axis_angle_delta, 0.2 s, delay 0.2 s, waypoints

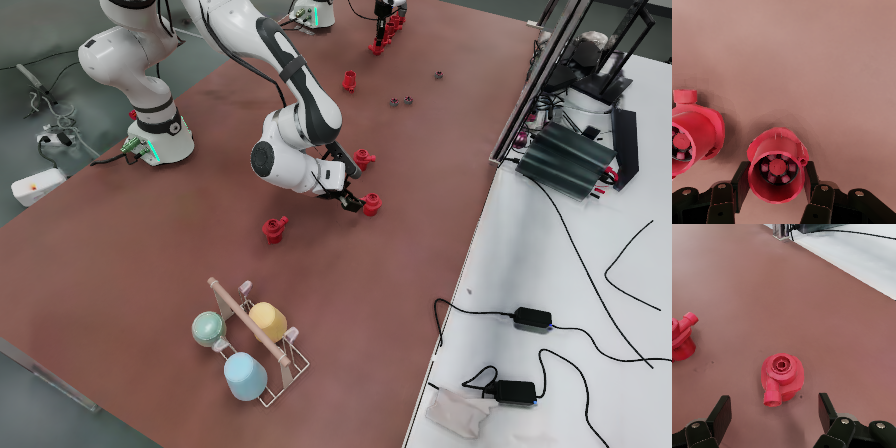R 642 -482 104, 41 62 -67, 83 -56 -1, 77. L 339 445 63, -1 -1 -100, 39 -92 1, 45. Camera 853 -1126 859, -22 56 -80, 89 44 6

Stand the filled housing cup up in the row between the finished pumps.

right position: 1.2 0.4 -0.5; rotation: 0.41 -0.20 -0.89 1.4; gripper: 7.8
left position: -0.4 0.3 -0.1; rotation: -0.29 -0.61 -0.74 0.6; gripper: 0.5
